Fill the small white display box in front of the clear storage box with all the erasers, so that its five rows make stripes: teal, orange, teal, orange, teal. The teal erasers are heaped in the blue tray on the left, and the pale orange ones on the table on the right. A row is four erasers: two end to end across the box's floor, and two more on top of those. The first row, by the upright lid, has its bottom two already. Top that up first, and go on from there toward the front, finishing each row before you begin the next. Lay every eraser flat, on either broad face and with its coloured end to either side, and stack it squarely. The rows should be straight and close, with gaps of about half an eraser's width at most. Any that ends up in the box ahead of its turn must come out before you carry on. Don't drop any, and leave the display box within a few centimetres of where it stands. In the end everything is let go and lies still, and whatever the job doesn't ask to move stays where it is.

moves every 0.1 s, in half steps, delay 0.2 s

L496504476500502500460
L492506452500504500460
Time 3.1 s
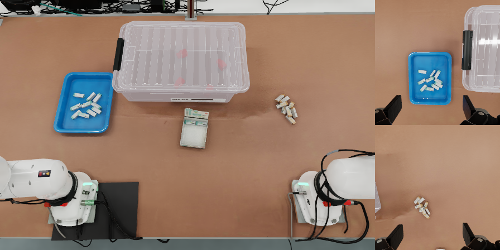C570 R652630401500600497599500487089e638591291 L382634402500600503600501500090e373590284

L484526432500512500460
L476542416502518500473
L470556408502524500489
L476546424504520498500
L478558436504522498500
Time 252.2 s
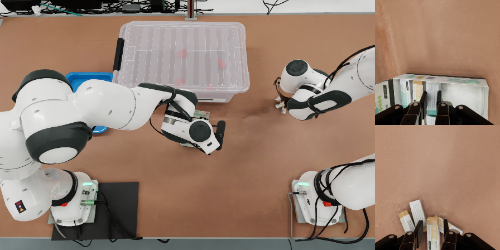C570 R618754373529596507525499403035e624597304 L512753335506595531484531406018e422612298

hold
hold
R500500500 L500498502500500500514
R502502500
R502504500
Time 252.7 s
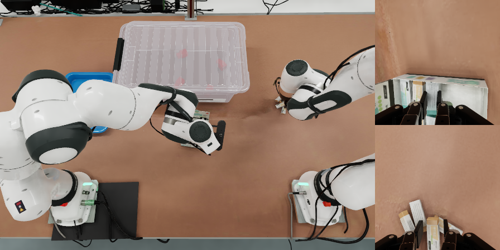C570 R618754373529596507525499403035e624597304 L512752335506595531484531406018e422612298

R502504500 L498498500500500500495
R502504500498500500465 L496488496500500502490
R502506500498500500465 L494476492500500502491
R502504500498500500468 L484448490498498502500
R502504500498500500480 L472422486
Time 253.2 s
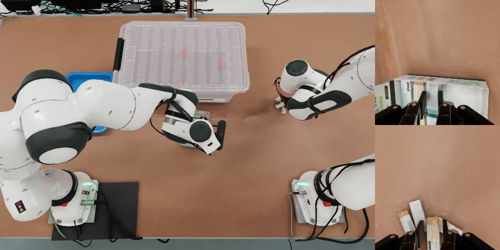C570 R618754373529596507525499403026e624597304 L513752335507595531484532406022e421612298

R500504500498500500481 L466418486
R500504500498500500482 L432428488492496504500
R500504500 L402448490488494504500
R500504500 L378466493484490504500
R500504500 L390478492484492504500
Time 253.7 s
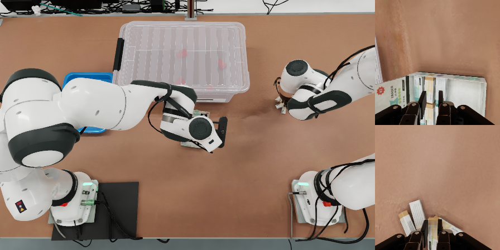C570 R618754373529596507525499403018e624597304 L512742335507595531487532406022e417607295

R498490500 L394480490484492502500
R496476500 L394482488484492500500
R494462500 L390482488482490500500
R494458500 L404482488486492500500
R484436490500492500490 L400480490486492498500
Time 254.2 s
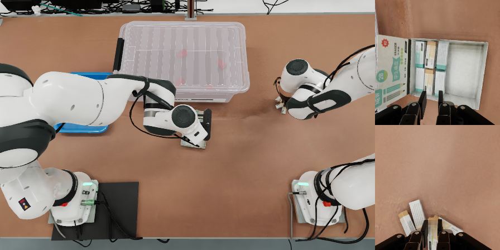C570 R618753373528596506525498403018e624596304 L495739337504597524494524403022e406601294

R474418476498488502490 L398480490486490498500
R464402464498484504490 L390480490484488498500
R468408462498486504490 L404482490488490498500
R464426448498480504490 L402480492488490498520
R460446436496474506490 L400480490488490500520
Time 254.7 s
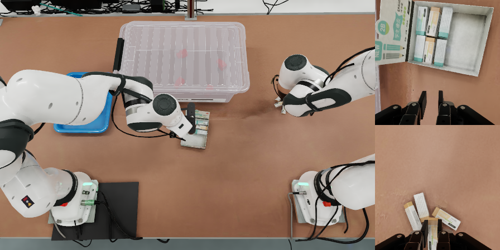C570 R614747372528596504529496404018e625595299 L480738338502599516503516401022e398596290

R454462428494470508490 L392480492486488500518
R462470436494474506490 L406480492488492500505
R460470438494474506490 L400480494488490500500
R458470438494472506490 L394480496488490502500
R454470434494468508490 L384480496486488502500
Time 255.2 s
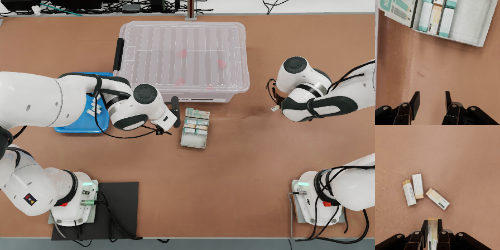C570 R606742365525597504543493410018e627592290 L465737339501600509511509401042e390593286

R462470442496474508490 L400482496490490502500
R458470444496474508490 L398480498492490502500
R454470448498472508490 L398482496492488502500
R446470446496468508490 L390482498492486500500
R452472452498472508490 L406482496492490500500
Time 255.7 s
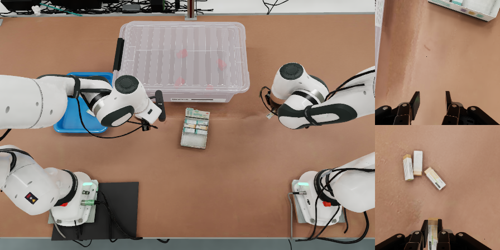C570 R598742356521598503557490419018e628591286 L449735341500600504519504402042e383591281

R450472456498472508490 L402482498494490498500
R448474458498470508490 L402484500496488498500
R440474456498468510490 L394484502496486498500
R450474462500474510490 L410486498496490498500
R446474466502472510490 L408486502496490498500
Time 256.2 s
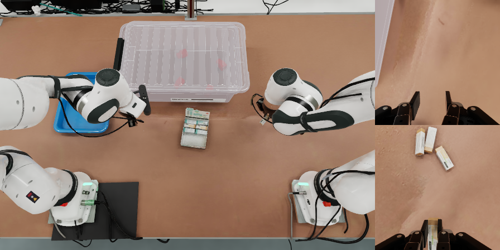C570 R588741350517598502571489430018e627590284 L434734345499600501528502404042e377590276

R442474470502470510490 L408488508498490498500
R434474468504466510490 L400488514498488498500
R444474472504472510490 L412490510498490498500
R440476474504472508490 L412492516498492500500e482500466
R438476478504470508490 L412494520498492500500e488500474
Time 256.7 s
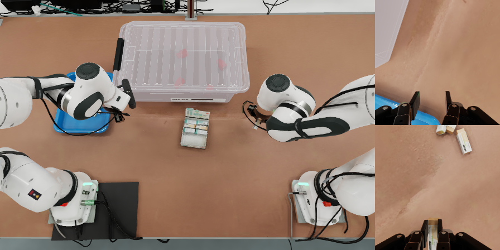C570 R578741344513599504583491444018e625590283 L419734349500600500537500407042e372589273

R430476478506468508490 L406494528498490500500
R440478484506474508490 L422496522498492500500
R432482482506470508490 L426498530498490500500
R426484484506466508490 L430502540500490500500
R420488484506464506490 L432504550500490500500
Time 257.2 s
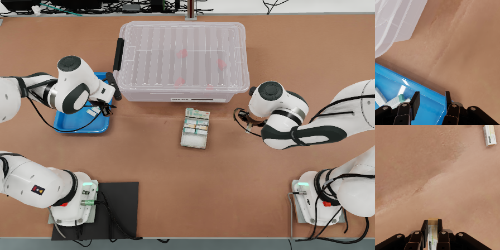C570 R567740340509599507591495459018e624590281 L404734356500600500545500411042e371589273

R410490484506460506490 L436510556498488500500
R402494486508458504490 L444518558498486500500
R412496490508462504490 L456522550496488500500
R410496492510460500490 L460526554496488500500
R406496494510456498490 L460526556496486500500
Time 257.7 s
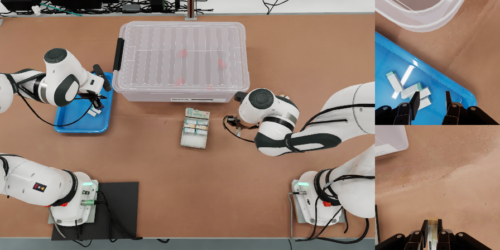C570 R553738336503599511598499480018e621591282 L394733364501600501555500416042e371589276

R416494498510462496490 L464524552498486500500
R410494496512458494490 L464526552498482498500
R408494496514454492490 L464528550498478498500
R430494498512462492490 L474522538498482498500
R428494498512460490490 L478524536498480496500
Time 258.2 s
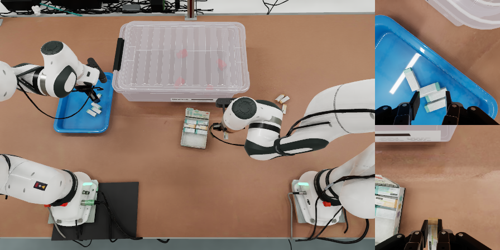C570 R537739333501599517600499504018e614593285 L387736373500600500562500421042e372591285

R428492500512456486490 L480526536498476496500
R424492500514450484490 L480528536498472496500
R420492498516446484490 L478530536498472496500
R424496500516446484490 L482532532498472496500
R430496502518444482490 L484534526498472496500
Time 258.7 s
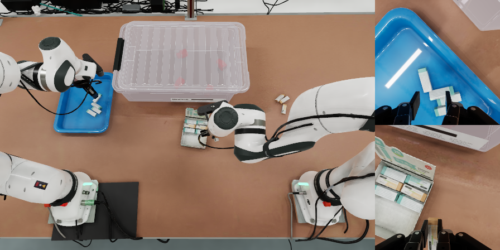C570 R524739331502597522595492529018e606596289 L382739379500600500572500430042e373592292

R438496504518446480490 L490534520498476496500
R442496506518446480490 L494534514498480496500
R446496506518446480490 L498524508498486496500
R448494508518446480490 L498518504498492498500
R454494508518446478490 L500510502500494498500
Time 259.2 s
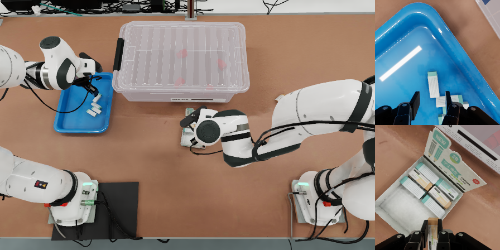C570 R513741329503595530579479558018e599600291 L379743383501600499580499441042e374594299

R456494508518446478490 L500506502
R460496508518446476490 L500506502
R464496510518450478490 L500506500
R472492510514462482490 L500506500
R476492512514464484490 L500506500
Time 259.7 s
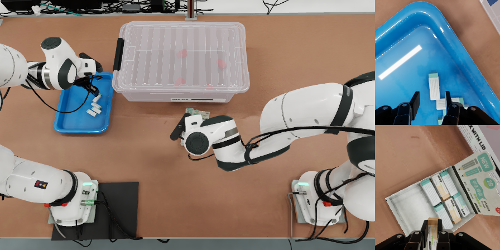C570 R507744328504593538553466578018e593604292 L379744383501600499582499442042e375595300

R478492514514462482490 L500504500
R482490514514466484490
R484492512512470486490
R484496512510474488490
R486492512510480492490
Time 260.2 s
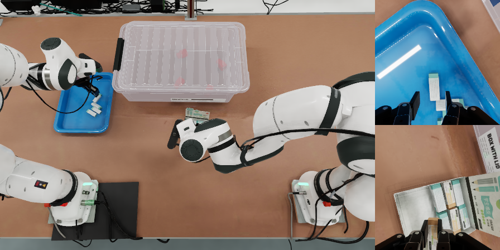C570 R505746328505591542531459586018e589607293 L379745383501600499583498444042e375595301

R488488512510488496490
R488482510510492498490
R490480510510494498490
R490478510510494500490
R490478510510494500490
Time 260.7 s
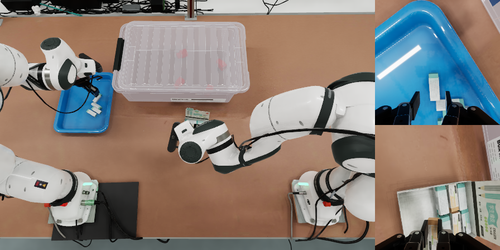C570 R504748328505590543523457587018e588608294 L379745383501600499582498443042e375595301

R492480508508496500490
R496484506
R500488504
R504492504
R506494504
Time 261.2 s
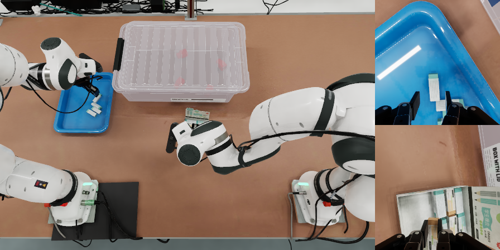C570 R502746329504589546520454587018e588608293 L379745383502600499582498443042e375595301

R506494504
R504494500
R504496498
R504498496
R506500496
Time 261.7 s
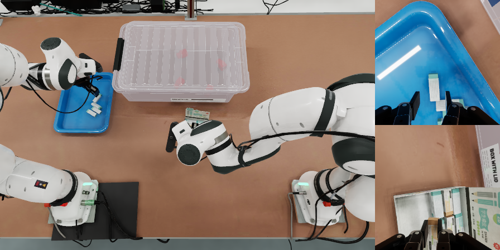C570 R502746330504588547520453586018e588608293 L379745383502600499582498443042e375595301

R506500496
R506500498
R504500498
hold
hold
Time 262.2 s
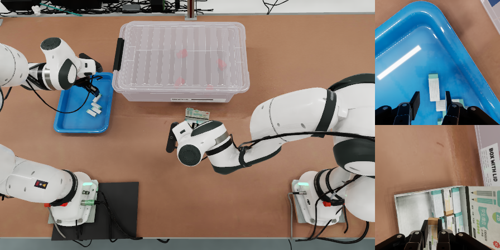C570 R503745330504588547521453586018e588608292 L379745383502600499582498443042e375595301

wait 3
R500506498498498500490
R502510494498496498490
R502518496498494498490
R500522496498492498490
R498526498498490498490
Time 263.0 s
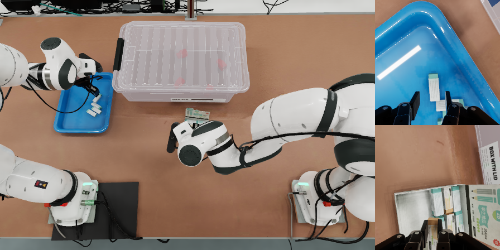C570 R503746329505588547520453586018e588607292 L379745383502600499582498443042e375595301

R496530500498490498490
R494532502496490498490
R492536502496490496490
R492538500496488496490
R492540500496488494490
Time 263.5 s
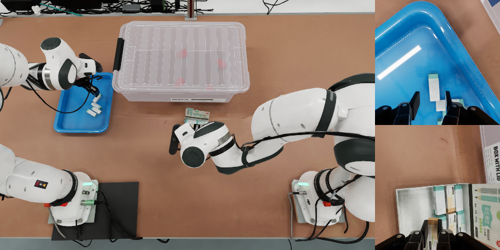C570 R505747329503588547517453587018e588608292 L379745383502600499582498443042e375595301

R496538500496490494490
R498536502496492492490
R500530502496496492490
R502528504496498492490
R502524502496498492490
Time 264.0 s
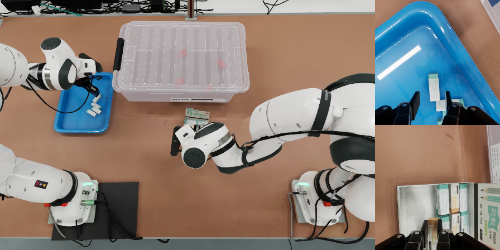C570 R506750329504588547514453587018e587609293 L379745383502600499582498443042e375595301

R502522502496500492490
R504520500496502492490
R504520500496502494490
R502520498496502494490
R502520498496502494490
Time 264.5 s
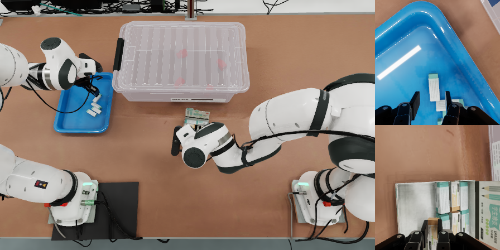C570 R507751329505588547514453587018e587609293 L379745383502600499582498443042e375595301

R500520498496502494490
R500520498496502494490
R500520498496502494490
R498518496496502496490
R494514498
R492508500
R492502500
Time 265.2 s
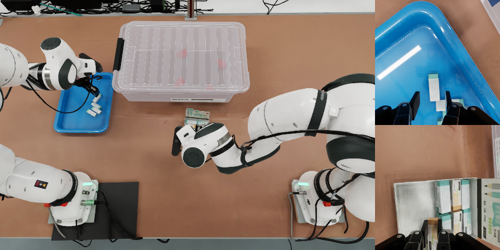C570 R508753329507588546514453587018e586610294 L379745383502600499582498443042e375595301

R494498500
R496496500
R498494498
R500496498
R502496498
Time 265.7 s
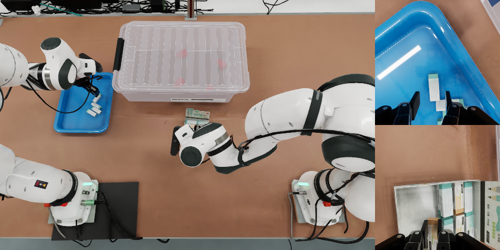C570 R507754329508589546514454588018e585611295 L379745383502600499582498443042e375595301

R502496500
R504498502
R504498502
R504498502
R504498502
R502498502
R502498500
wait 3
R504498498500498498490
R506498498498496498490
R508498498
R508498498498496496490
R508498498
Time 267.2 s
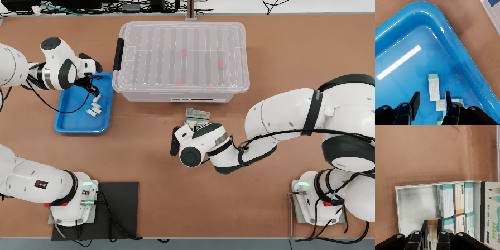C570 R507754329508589546513454588018e585611295 L379745383502600499582498443042e375595301

R508496496
R506496496
R506496496
R506496498
R506496500
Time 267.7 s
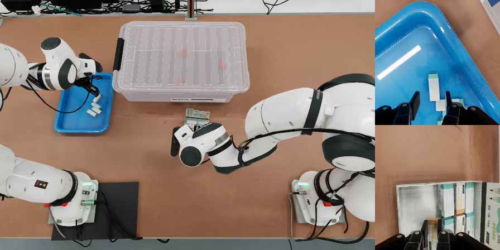C570 R507754329508589545511454588018e585611295 L379745383502600499582498443042e375595301

R504496500
hold
hold
hold
hold
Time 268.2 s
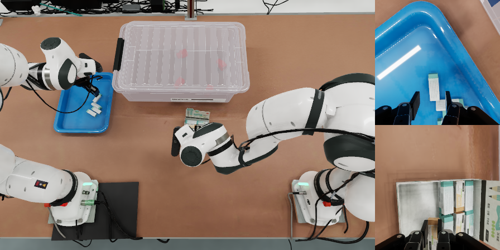C570 R508754329508589545511454588018e585610295 L379745383502600499582498443042e375595301

hold
R500502500500500500514
hold
hold
R500502500500500500495
R498490494500500500490
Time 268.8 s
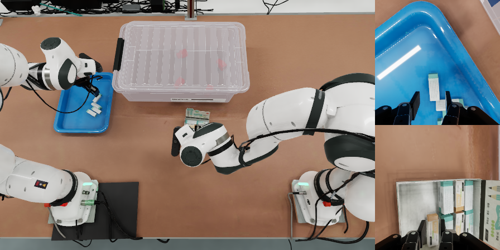C570 R508754329508589545511454588029e586610294 L379745383502600499582498443042e375595301

R496480490500500500491
R496446486
R498414484500502502500
R526414494496508506500
R558426506494512510500
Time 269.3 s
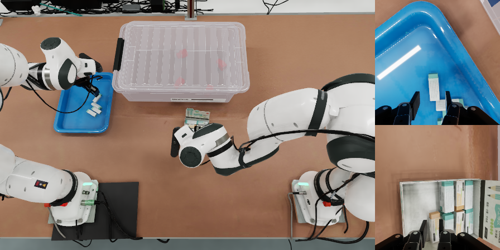C570 R507751327509589544511455589022e587609294 L379745383502600499582498443042e375595301

R588446516490516512500
R574470514492512510500
R574480514490514512500
R574484510488518514500
R580484512486522516500
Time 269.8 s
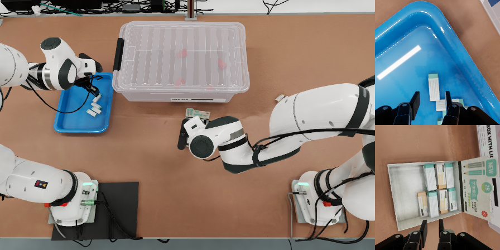C570 R517739329509591540520459589022e599600290 L379745383502600499582498443042e375595301

R566484512488518516500
R570480516490518516500
R574478516488520516500
R582478518486524516500
R566478518490520514500
